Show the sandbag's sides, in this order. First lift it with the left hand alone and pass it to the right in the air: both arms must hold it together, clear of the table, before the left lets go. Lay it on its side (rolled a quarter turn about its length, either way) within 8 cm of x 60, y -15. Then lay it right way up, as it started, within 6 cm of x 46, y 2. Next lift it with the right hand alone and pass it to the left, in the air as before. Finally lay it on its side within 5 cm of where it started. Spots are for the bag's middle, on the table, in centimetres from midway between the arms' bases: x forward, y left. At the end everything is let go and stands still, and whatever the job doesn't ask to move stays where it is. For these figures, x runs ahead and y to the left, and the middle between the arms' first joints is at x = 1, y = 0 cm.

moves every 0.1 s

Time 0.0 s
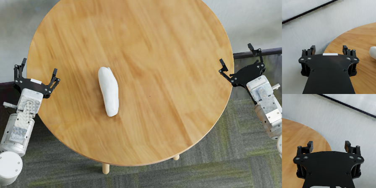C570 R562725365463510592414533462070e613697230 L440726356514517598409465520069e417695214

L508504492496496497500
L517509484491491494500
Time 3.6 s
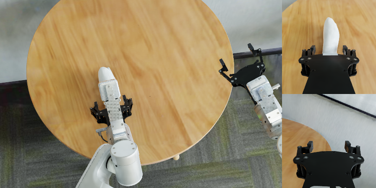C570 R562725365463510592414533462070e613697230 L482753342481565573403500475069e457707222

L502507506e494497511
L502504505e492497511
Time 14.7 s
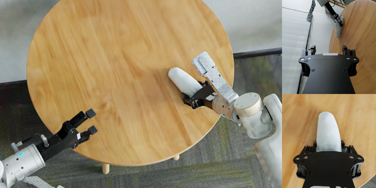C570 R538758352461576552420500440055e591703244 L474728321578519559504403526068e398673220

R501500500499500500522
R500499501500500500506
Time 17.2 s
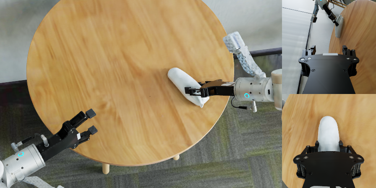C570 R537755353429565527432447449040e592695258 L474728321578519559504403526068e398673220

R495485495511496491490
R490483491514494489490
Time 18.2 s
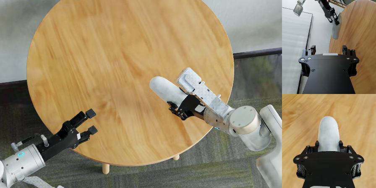C570 R525746342449568553436511424040e598703238 L474728321578519559504403526068e398673220

R481498483514493489490
R482500483514494489490
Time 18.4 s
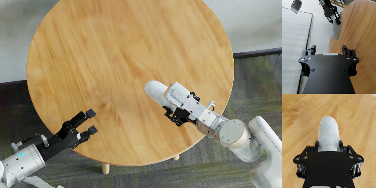C570 R522745339452566558440524424040e598704235 L474728321578519559504403526068e398673220

R481501483514494489490
R481503483514493488490
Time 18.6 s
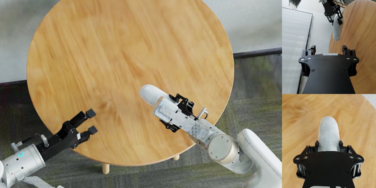C570 R518745337455563563446537425040e599704233 L474728321578519559504403526068e398673220

R481503483514493488490
R481504483514494489490
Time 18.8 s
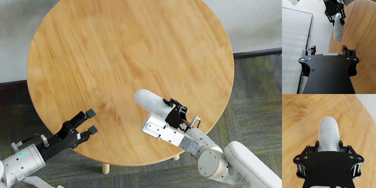C570 R515745334458559569453550428040e599705231 L474728321578519559504403526068e398673220

R481505483514494489490
R481507483513493488490
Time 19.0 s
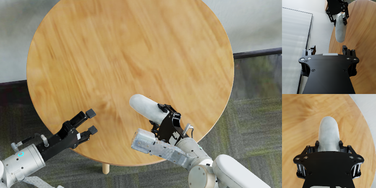C570 R512746331460555573460561432040e599705230 L474728321578519559504403526068e398673220

R482509484513493488490
R485512486513494489490
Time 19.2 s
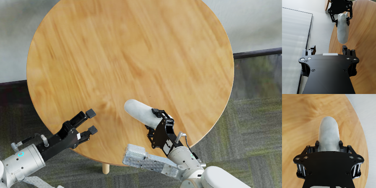C570 R509748328461550577468571438040e599705230 L474728321578519559504403526068e398673220

R487514487511495491490
R490512490508496493490
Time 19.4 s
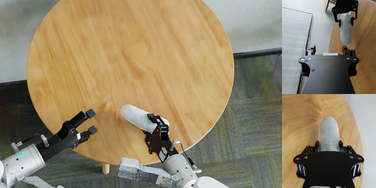C570 R507750326461546580475578443040e598705229 L474728321578519559504403526068e398673220

R494511494505497495490
R497510497504498496490
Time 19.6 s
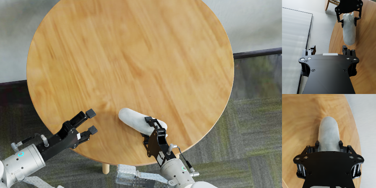C570 R506752325461544581478581445039e598706229 L474728321578519559504403526068e398673220

R498509498504499497490
R498506499503499498490
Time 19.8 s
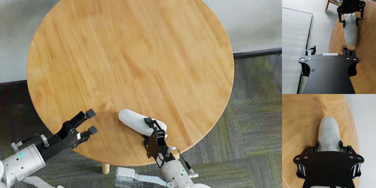C570 R505753325461543582480583447039e597706229 L474728321578519559504403526068e398673220

R498502498501499499514
R499498499500499499507
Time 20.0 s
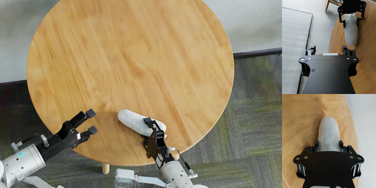C570 R505753325461542582481583448044e597706229 L474728321578519559504403526068e398673220

R499496498500500500517
R500495497500500500511
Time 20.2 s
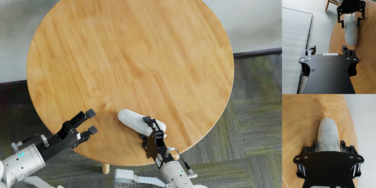C570 R505752324461542582481583448053e597706229 L474728321578519559504403526068e398673220

R500497497500500500508
hold
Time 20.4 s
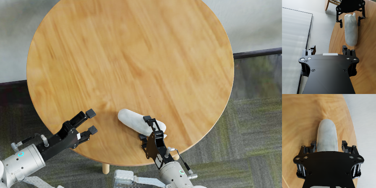C570 R505752324460542582481583448057e598706229 L474728321578519559504403526068e398673220

hold
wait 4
R501500501492501502500
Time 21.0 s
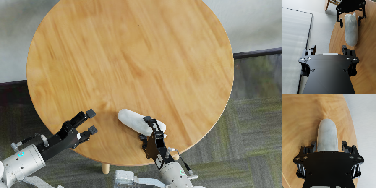C570 R505752324461544581480582446057e598706229 L474728321578519559504403526068e398673220

R501501502485501505500
R502500505484501506508
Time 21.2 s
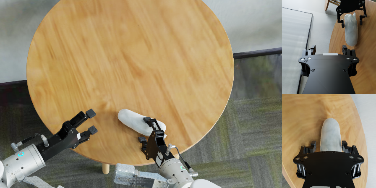C570 R505753323459552575478574436058e598705231 L474728321578519559504403526068e398673220

R503498507485502505508
R503499506485502505510
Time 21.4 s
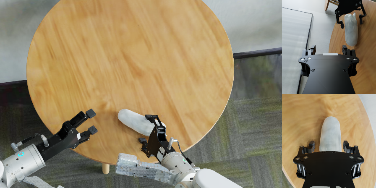C570 R505754324459560569475565428065e598705233 L474728321578519559504403526068e398673220

R502500506484502506506
R502500506484501506500
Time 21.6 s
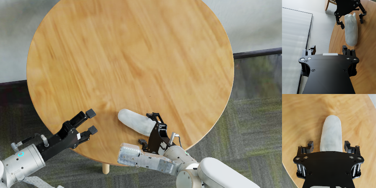C570 R505754324457566561472554421068e598704235 L474728321578519559504403526068e398673220

R502500506485502506500
R503500507485502506500
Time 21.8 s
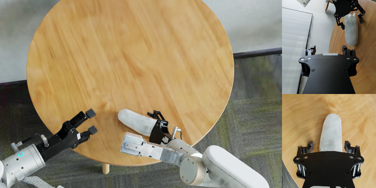C570 R506755324454571553469543415069e597703238 L474728321578519559504403526068e398673220

R501501506484502506500
R502501507484502505491
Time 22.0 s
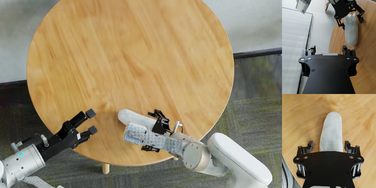C570 R506756325452576544467531411068e596703241 L474728321578519559504403526068e398673220

R501500505484502506491
R502499505491501503460
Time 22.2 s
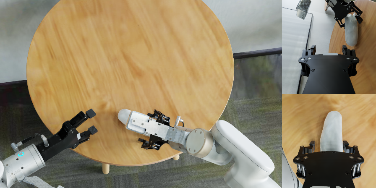C570 R506756325450579537466521408056e595702244 L474728321578519559504403526068e398673220

R501499505498501501460
R499500502500500500470
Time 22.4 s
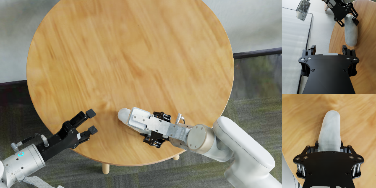C570 R506756326450579536465520408040e595701245 L474728321578519559504403526068e398673220

R499500501500500500481
R499500501500500500481
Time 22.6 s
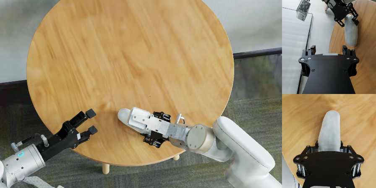C570 R506756326450579536465520408039e595701245 L474728321578519559504403526068e398673220

R499500501500500500481
R499488501498497501490
R499476501496494501490
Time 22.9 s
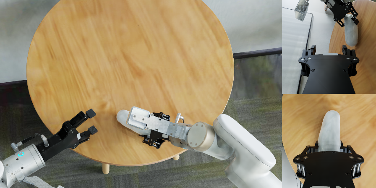C570 R506754325449580532468517407039e595700247 L474728321578519559504403526068e398673220

R500464507494492502490
R498459509493490502490
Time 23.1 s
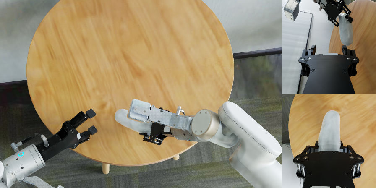C570 R505747325446581524474511404039e597697252 L474728321578519559504403526068e398673220

R499461514494490502490
R498466514494491502490
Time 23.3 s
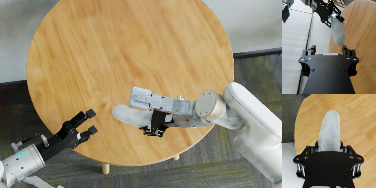C570 R505740326443581515481505402039e597692259 L474728321578519559504403526068e398673220

R498472513495493501490
R496476512497494501490
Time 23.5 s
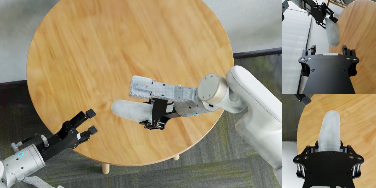C570 R505735329442581509486501401039e596688264 L474728321578519559504403526068e398673220

R496486507499496501490
R499495504
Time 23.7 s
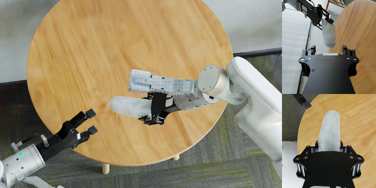C570 R504733330442581508488501401039e595686266 L474728321578519559504403526068e398673220

R499499500
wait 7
L513502504
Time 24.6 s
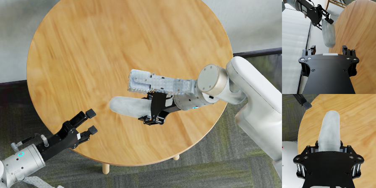C570 R504732330442581508488501401039e595686266 L475729322578519559504403526068e399674221

L526505509501500500500
L532505512
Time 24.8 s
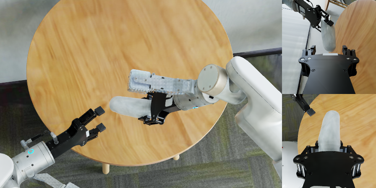C570 R504732330442581508488501401039e595686266 L481730324578518559504403525068e401676223

L528505512501500499500
L522503511
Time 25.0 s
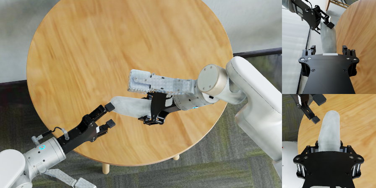C570 R504732330442581508488501401039e595686266 L486731326579517559503403525068e404679225

L517503509
L513503508
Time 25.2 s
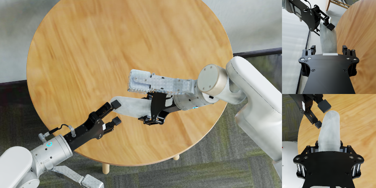C570 R504732330442581508488501401039e595686266 L489731328579517559502403525068e406681227

L511503507
L509502506
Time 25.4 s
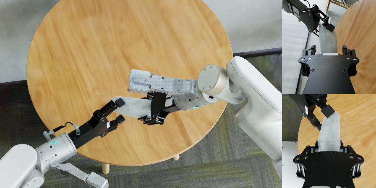C570 R504732330442581508488501401039e595686266 L492732330579517559502403525068e407682228

L506501504
L505501504501500501488
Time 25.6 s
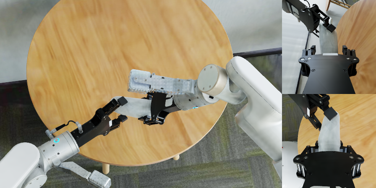C570 R504732330442581508488501401039e595686266 L493732330579517560503403524067e408683229

L505502504501500501488
L506502504500500500491
